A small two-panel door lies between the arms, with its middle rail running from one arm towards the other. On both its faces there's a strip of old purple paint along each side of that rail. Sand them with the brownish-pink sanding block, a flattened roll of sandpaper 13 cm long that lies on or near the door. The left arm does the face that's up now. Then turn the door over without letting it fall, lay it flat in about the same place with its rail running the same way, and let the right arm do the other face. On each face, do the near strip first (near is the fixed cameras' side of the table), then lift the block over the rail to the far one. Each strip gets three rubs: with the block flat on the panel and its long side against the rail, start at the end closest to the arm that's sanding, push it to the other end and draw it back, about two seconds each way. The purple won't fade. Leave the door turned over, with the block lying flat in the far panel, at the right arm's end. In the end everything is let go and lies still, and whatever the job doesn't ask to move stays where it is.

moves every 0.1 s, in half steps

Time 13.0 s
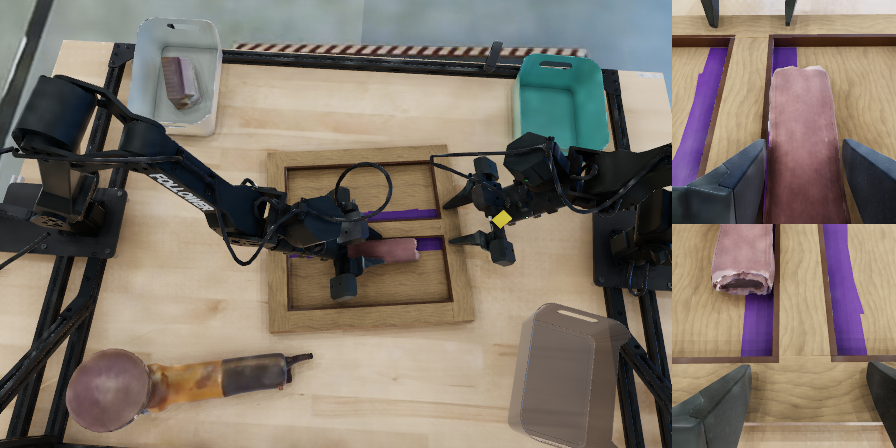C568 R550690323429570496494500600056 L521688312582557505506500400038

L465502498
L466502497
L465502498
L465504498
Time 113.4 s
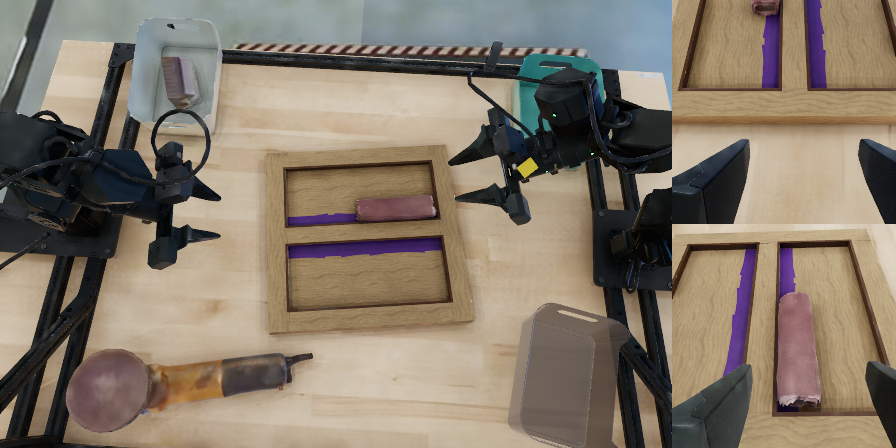C568 R548668332419558495494500600055 L459666317570571504506500400056

done
